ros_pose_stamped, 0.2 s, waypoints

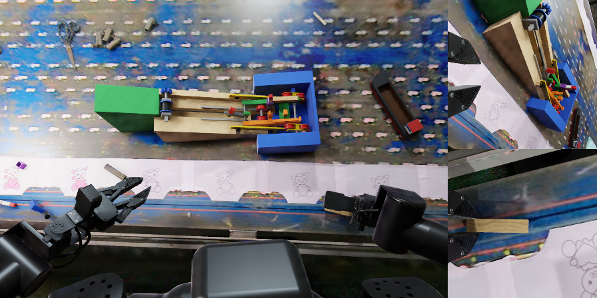R 211 -336 14, 0 -2 -100, 97 -23 0, 18. L 270 281 203, 54 -55 -64, -71 -70 0, 30. Camera 153 -7 1102, 24 7 -97, 1 -100 -7
right_pose: {position: {x: 0.2107, y: -0.3362, z: 0.0135}, orientation: {x: 0.784, y: 0.621, z: -0.007, w: 0.006}}
right_gripper: {position: 0.0176}
left_pose: {position: {x: 0.2701, y: 0.2806, z: 0.2034}, orientation: {x: 0.835, y: -0.349, z: 0.392, w: 0.163}}
left_gripper: {position: 0.0295}

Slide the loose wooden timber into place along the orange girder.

right_pose: {position: {x: 0.2111, y: -0.3362, z: 0.0135}, orientation: {x: 0.784, y: 0.620, z: -0.007, w: 0.005}}
right_gripper: {position: 0.0033}
left_pose: {position: {x: 0.2705, y: 0.2777, z: 0.2048}, orientation: {x: 0.835, y: -0.351, z: 0.391, w: 0.165}}
left_gripper: {position: 0.0300}
